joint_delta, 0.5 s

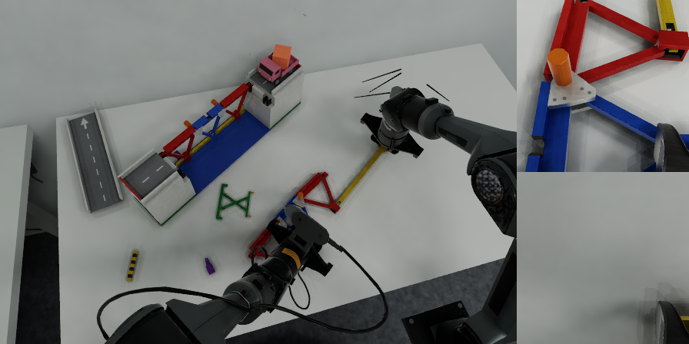R joints 1 120 -77 -20 43 70, 421 -348 18, 16 -25 -95, -83 -56 1, 17. L joints -59 118 -52 -8 -25 6, 263 -110 21, 44 -65 -62, -82 -57 0, 20. Camera 98 54 740, 41 -11 -90, -26 -97 0

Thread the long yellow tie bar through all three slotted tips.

R499509492500499499486 L500500500500500500488
